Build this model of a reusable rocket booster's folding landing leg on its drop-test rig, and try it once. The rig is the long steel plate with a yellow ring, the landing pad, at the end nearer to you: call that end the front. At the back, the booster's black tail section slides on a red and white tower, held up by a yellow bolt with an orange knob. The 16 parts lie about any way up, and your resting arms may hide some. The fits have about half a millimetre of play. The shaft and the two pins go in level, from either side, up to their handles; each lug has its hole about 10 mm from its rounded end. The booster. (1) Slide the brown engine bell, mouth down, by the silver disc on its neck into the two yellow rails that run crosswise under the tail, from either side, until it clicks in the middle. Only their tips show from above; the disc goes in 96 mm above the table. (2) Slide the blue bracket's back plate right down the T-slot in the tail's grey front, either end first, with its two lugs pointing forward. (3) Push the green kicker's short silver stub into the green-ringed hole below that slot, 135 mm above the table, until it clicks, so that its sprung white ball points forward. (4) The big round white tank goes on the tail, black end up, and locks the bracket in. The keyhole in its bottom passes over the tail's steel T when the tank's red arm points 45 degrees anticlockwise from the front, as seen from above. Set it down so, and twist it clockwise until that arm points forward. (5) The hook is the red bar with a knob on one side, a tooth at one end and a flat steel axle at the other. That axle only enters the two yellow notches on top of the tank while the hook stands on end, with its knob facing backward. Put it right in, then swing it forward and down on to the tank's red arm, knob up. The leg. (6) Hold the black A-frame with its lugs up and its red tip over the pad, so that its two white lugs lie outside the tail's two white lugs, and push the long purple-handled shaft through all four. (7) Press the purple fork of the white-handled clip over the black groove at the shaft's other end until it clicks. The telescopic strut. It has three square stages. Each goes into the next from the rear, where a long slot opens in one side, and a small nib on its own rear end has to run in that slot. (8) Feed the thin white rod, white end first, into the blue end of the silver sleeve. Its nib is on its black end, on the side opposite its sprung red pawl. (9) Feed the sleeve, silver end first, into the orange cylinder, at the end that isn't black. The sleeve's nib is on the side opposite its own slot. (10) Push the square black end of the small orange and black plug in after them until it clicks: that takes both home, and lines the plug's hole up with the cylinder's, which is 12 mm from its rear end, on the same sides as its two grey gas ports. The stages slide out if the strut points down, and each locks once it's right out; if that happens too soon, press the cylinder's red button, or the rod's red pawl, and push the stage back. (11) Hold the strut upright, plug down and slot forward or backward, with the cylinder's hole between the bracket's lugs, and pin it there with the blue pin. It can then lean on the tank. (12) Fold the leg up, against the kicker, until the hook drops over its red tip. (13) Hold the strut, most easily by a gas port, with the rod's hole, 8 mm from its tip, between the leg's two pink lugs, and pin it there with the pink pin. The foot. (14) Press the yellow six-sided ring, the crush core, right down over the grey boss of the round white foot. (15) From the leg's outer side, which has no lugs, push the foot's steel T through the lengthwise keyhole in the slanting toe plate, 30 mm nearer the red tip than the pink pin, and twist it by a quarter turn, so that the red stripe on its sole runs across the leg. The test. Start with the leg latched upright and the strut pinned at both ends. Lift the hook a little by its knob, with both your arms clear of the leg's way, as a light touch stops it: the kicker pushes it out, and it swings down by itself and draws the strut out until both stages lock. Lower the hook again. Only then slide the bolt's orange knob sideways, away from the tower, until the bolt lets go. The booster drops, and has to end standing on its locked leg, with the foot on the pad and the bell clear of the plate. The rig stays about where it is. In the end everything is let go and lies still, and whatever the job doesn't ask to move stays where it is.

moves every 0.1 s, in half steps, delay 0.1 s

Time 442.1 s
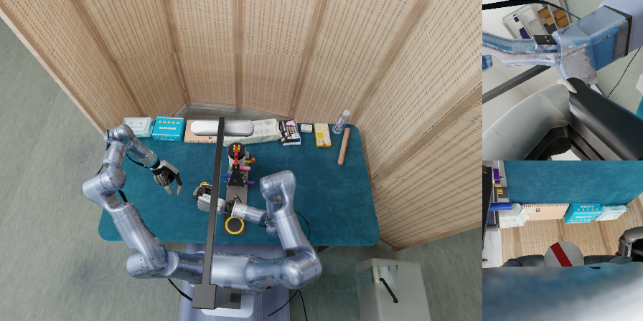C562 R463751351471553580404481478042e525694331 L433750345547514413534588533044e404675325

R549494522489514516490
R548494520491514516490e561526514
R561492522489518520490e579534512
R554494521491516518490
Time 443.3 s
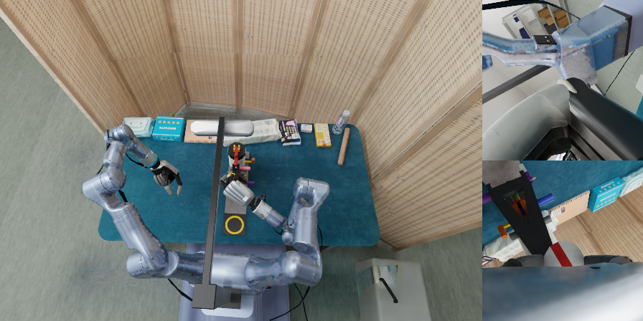C562 R489749361474559577413451508042e555709334 L433750345547515413534588533044e404675325

R513500514500504502490e531506492
R512500512500504502490
R510500512500504502490
R511500514501504504490
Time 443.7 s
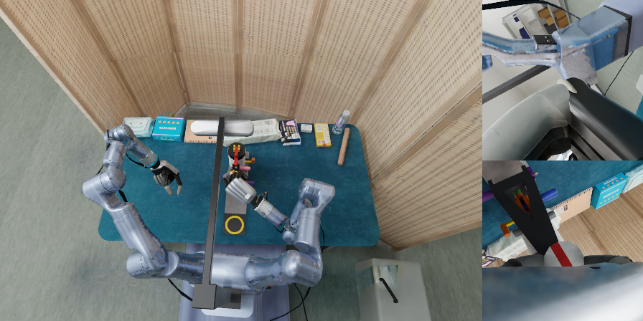C562 R492749363475559577414450510042e559709333 L433750345547515413534588533044e404675325

R508498511
R505498505
hold
hold
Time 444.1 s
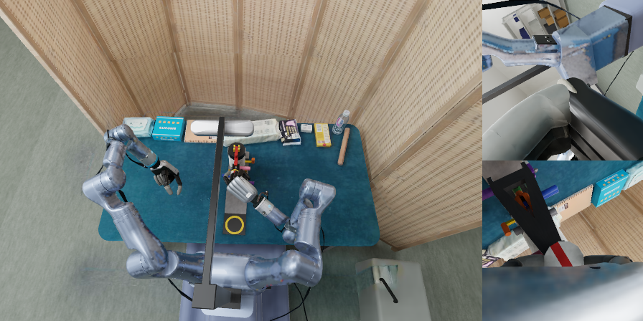C562 R493749364475558577415449511042e560710333 L433750345547515413534588533044e404675325

R503500504
R503502508502502502490
R502502510
R501504508
R502502510
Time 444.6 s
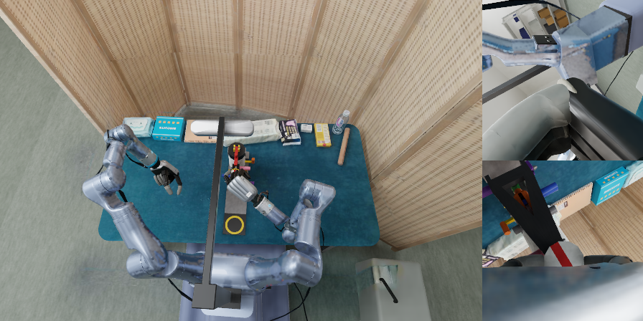C562 R493749366475557578415448511042e560710333 L433750345547515413534588533044e404675325

R502504510
R500502510
R500502510
R500502510
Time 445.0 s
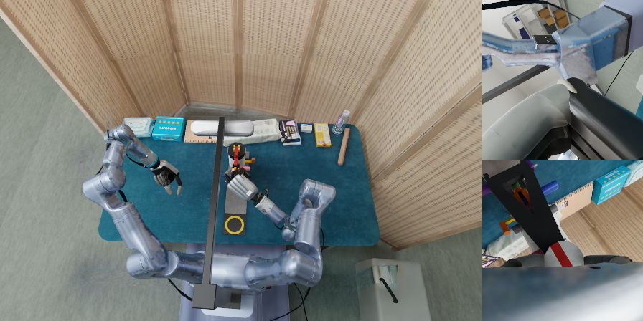C562 R493750367475558578415448512042e560710333 L433750345547515413534588533044e404675325

R500500510
R500500510
R500502510
R499500506
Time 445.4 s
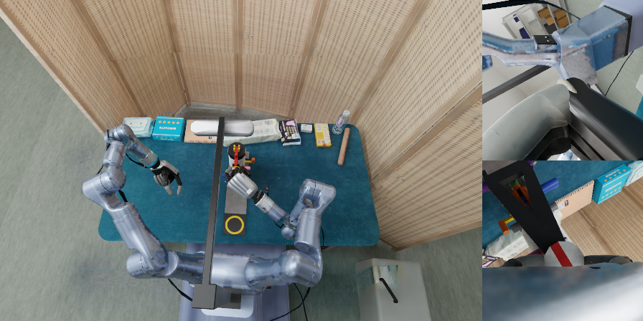C562 R493750369475557578415448512042e560710333 L433750345547515413534588533044e404675325

R501500504
hold
hold
R500500502500498486490
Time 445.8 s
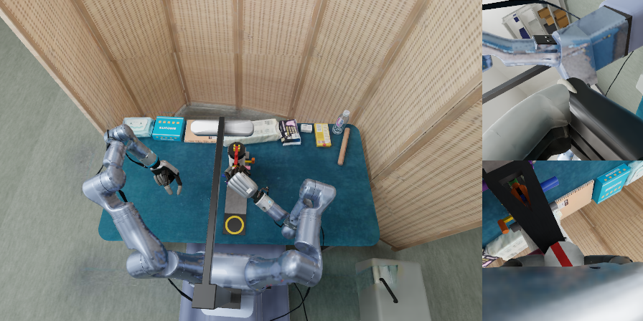C562 R493750370475557578415448512042e560708333 L433750345547515413534588533044e404675325

R500500502500496476490
R500500500499494472490
R498500500499494470490
R498500500499494470490
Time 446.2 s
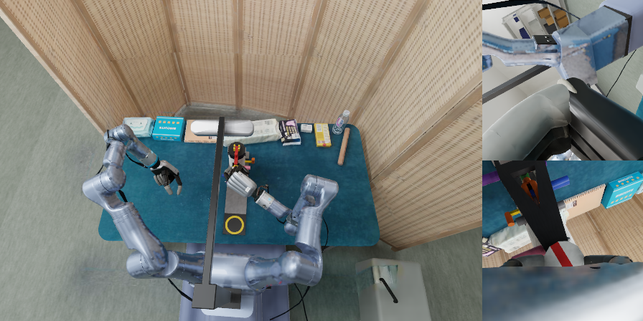C562 R493750370484562577407465509042e558697332 L433750345547515413534588533044e404675325

R500500500499494472490
R500500500499494472490
R500500500499494470490
R500500500499494470490
